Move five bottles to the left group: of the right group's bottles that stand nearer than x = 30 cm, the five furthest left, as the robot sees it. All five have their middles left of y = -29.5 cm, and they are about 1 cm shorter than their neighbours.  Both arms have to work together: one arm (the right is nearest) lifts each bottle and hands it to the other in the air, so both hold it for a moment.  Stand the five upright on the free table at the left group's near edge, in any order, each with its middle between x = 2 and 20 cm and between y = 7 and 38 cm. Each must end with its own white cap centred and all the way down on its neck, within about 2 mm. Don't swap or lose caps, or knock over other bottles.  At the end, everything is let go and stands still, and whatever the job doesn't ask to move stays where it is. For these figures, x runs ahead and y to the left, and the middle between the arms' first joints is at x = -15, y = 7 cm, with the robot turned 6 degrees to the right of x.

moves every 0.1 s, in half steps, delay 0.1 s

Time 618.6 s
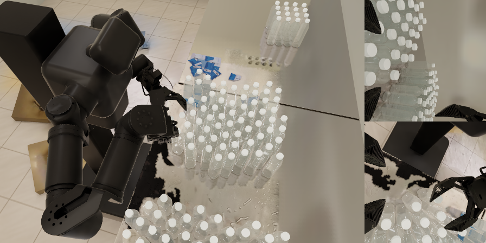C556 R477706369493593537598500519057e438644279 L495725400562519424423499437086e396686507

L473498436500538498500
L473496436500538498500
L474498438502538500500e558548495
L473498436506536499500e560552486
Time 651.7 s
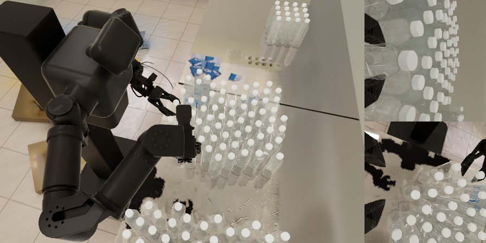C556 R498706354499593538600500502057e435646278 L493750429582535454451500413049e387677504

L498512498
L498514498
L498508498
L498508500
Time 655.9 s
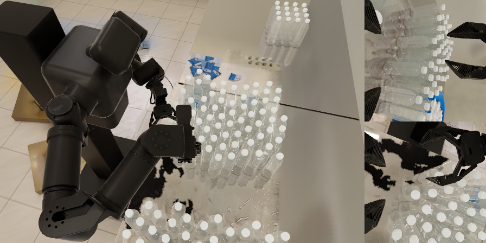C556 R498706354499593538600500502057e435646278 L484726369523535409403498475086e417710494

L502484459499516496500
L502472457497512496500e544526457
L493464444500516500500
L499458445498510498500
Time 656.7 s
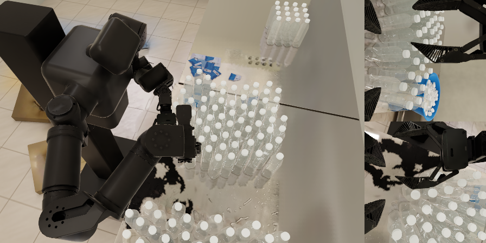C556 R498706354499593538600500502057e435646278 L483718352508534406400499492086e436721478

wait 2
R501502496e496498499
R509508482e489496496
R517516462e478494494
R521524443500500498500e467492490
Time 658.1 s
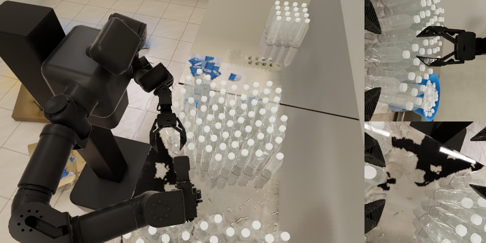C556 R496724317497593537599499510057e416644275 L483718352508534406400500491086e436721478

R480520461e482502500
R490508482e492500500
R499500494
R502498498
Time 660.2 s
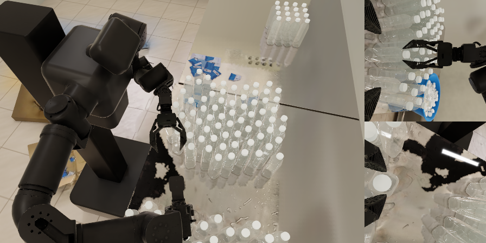C556 R493741310496593538599500511040e417647275 L483718352508534406400500491086e436721478

R500500502500500500460
R498498500500500500470
R498496500500500500472
R500494500500500500472
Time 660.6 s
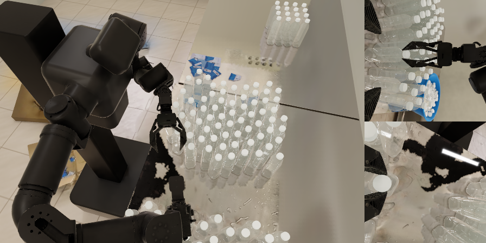C556 R493741310496593538599499511029e417647275 L483718352508534406400500491086e436721478

R500490502500500500472
R501480506
R502468512
R500454531
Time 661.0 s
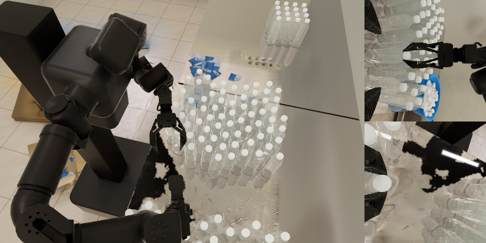C556 R492739311495593537599501510029e416646275 L483718352508534406400500491086e436721478

R497448547
R495444566
R492442573
R491442579
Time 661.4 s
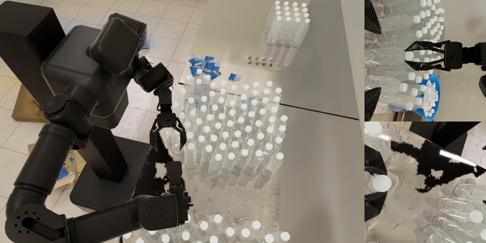C556 R490731321496593537600501509029e413645275 L483718352508534406400500491086e436721478

R491444579
R491444579
R491442579
R491444577
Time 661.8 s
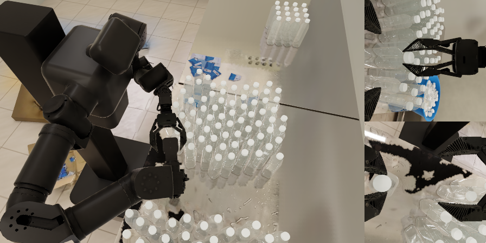C556 R487721336495592538600501509029e415642275 L483718352508534406400500491086e436721478

R491444577
R490448573
R491450569
R494458554
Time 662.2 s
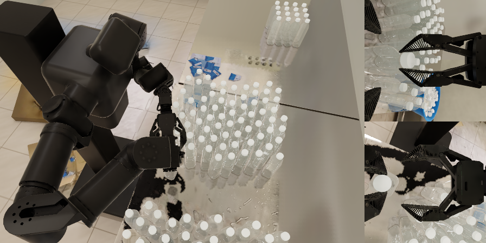C556 R484711351495592538600501509029e422638276 L483718352508534406400500491086e436721478

R498466543
R502480522
R504490507
R502496502
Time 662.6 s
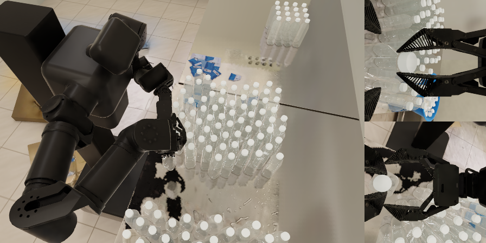C556 R483706358496593538599500510029e427634277 L483718352508534406400500491086e436721478

R502496502
R502496502
R502496502
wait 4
L500498500500500500460
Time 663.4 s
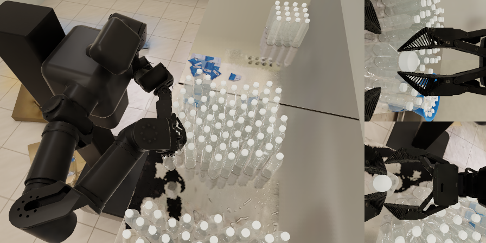C556 R483706358496593537599500511029e427634277 L483718352508534406400500491086e436721478

L500498500500500500460
L500498500500500500460
L498498500500500500460
L500498500500500500460
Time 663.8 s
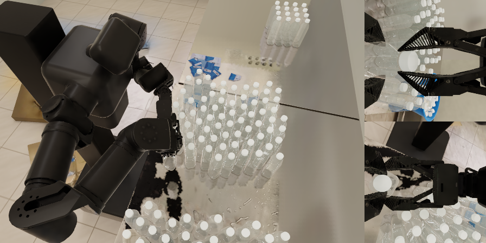C556 R483706358497593537599499510029e427634277 L483718352508534406400500491050e436721478

L500496498500500500460
L500494498500500500460e514498508
L500494498500500500460e516498507
L500494500
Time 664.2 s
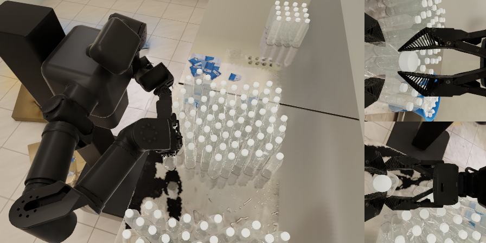C556 R483706358497593537599499510029e427634277 L483718352508535407400499491049e437721478

L498494498
R498500500500500502530 L498494498
R500500500500500502530 L498494498
R500500500498500500527 L500494498
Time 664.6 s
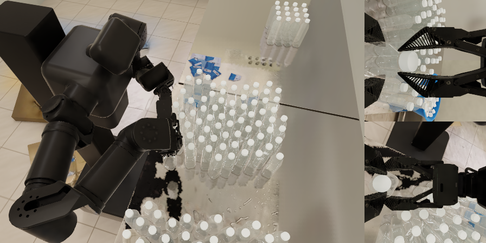C556 R483705359496593538599500511038e427633277 L483718352508535407400499491049e438721478

R502500498498500500512 L500496500
hold
hold
hold
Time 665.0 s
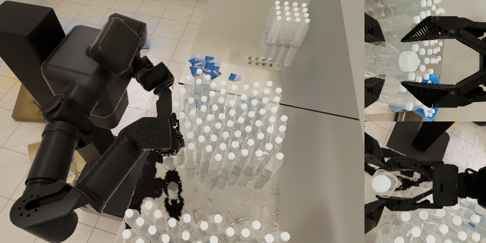C556 R483705359496593537599500511057e428633277 L483718352508535407400500491049e438720479

hold
L493506518
L487512535
L477522551
L471524559
L468526563
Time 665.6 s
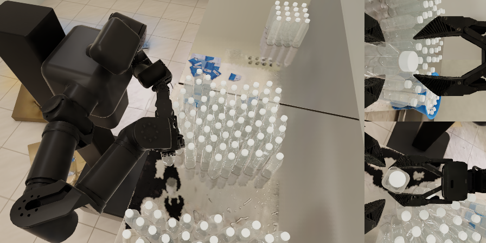C556 R483705358496593537599500511057e428633277 L480719359508534406400500491049e432717488

L468524565
L468524565
L466524564
L466522566
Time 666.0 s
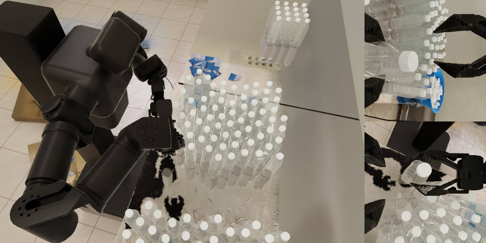C556 R483705358496593537599500511057e428633277 L474723372508534406400500491049e421706503

L466520566
L469518569
L469518569
L475520572502494502490
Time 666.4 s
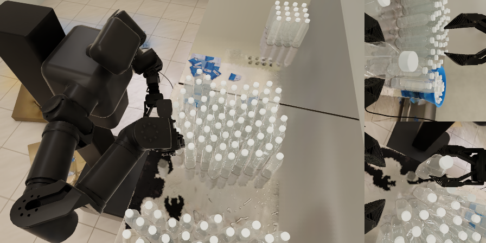C556 R483705358496593537599500511057e428633277 L468724384508533406400501491049e412690515

L478520574503490504490
L480520575505486503490
L484518576505484503490e437408500
L491516577503482506490e437414488
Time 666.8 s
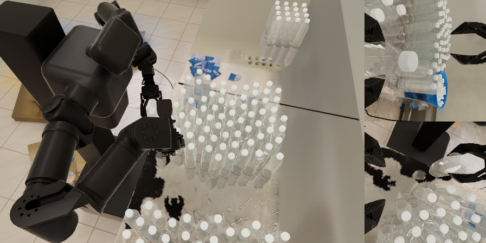C556 R483705358496593537599500511057e428633277 L465725398516533407401501484049e403672520

L497514578503480504490
L501512577502478502490
L505512578503478504490
L509512578503476504490
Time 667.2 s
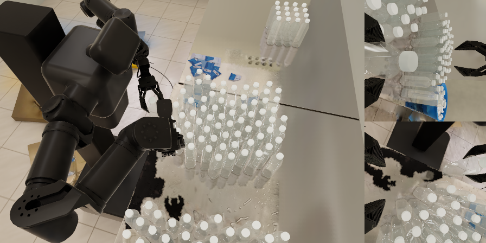C556 R483705358496593537599500511057e428633277 L465725413528532410404501470049e392657517

L513512577504476501490
L517512576503476504490
L521510575503474504490
L523512575502474502490e469482467
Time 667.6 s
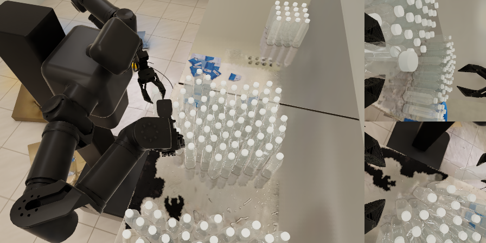C556 R483705358496593537599500511057e428633277 L469726428543533416411500454049e386648512

L524514573502476502490e474492470
L528514572502476502490
L530514570502476500490
L530518570502478500490
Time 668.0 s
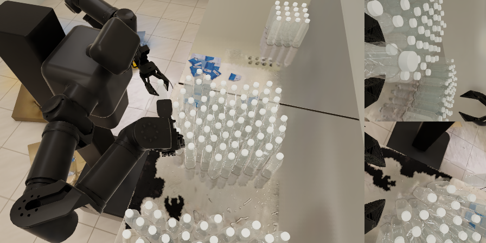C556 R483705358496593537599500511057e428633277 L475728442557534425420500439049e382646508

L532520569502478500490
L535522566502478500490
L535526564500480500490e508518509
L532534561500482500490e511526512
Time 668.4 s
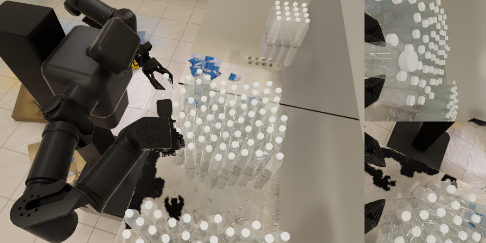C556 R483705358496593537599500511057e428633277 L481731455568534435431500428049e381649506

L529540553502486502490
L527544544502488500490
L521546535500490500490
L514536520
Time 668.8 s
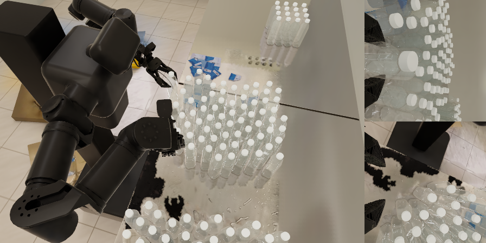C556 R483705358496593537599500511057e428633277 L487739465574534442439500421049e383655508

L508528511
L504526507
L501526506
L500526502
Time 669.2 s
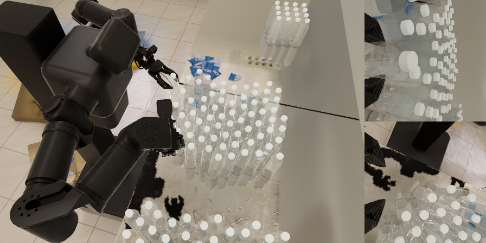C556 R483705358496593537599500511057e428633277 L489744468575534444440500420049e384661508

L500528500
L500526500
L500522500
L500516500
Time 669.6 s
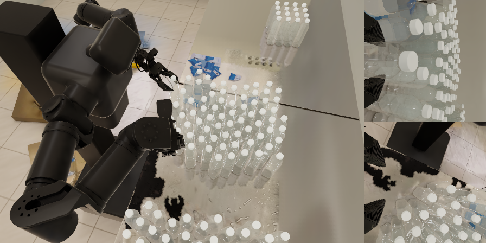C556 R483705358496593537599500511057e428633277 L489749468575534444440500420049e385665507

L498514500
L498514500
L498516500
L498510500
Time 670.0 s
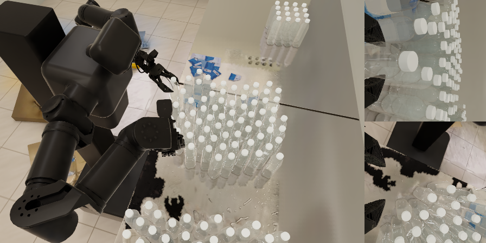C556 R483705358496593537599500511057e428633277 L489751468575534444440500420049e385667507

L498510500
L498512500
L498510500
L500506500500500500514
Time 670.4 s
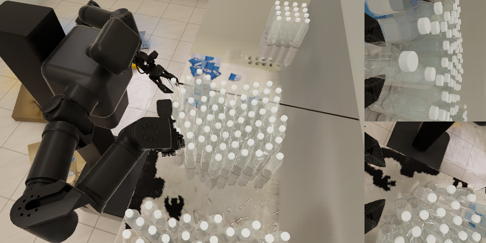C556 R483705358496593537599500511057e428633277 L489753468575534444440500420049e385669507

L498506500500500500511
L498506500500500500509
L494512503
L494510503
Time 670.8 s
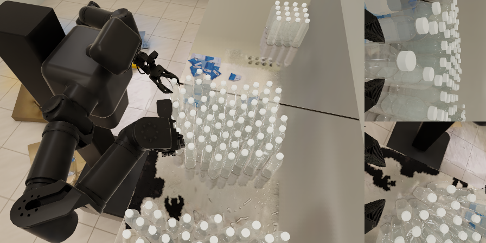C556 R483705358496593537599500511057e428633277 L490752467576532444440500420059e386670507

L494510503
L494510501
L494508501
L496504501
hold
